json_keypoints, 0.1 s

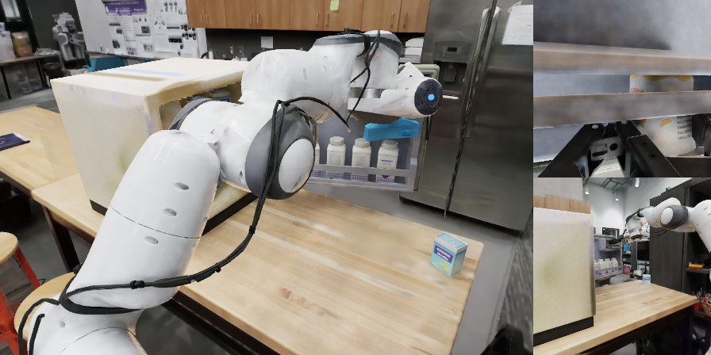R 882 -87 369, 80 56 -24, -57 82 1, 50. Camera -130 -322 622, 78 44 -44, 47 -88 -4
{"arm": {"points": [786.6, -153.7, 397.6, 902.2, -115.5, 369.0, 862.0, -57.9, 369.7]}}

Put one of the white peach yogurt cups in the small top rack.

{"arm": {"points": [791.5, -154.2, 397.5, 895.9, -100.5, 368.4, 879.0, -75.9, 368.5]}}
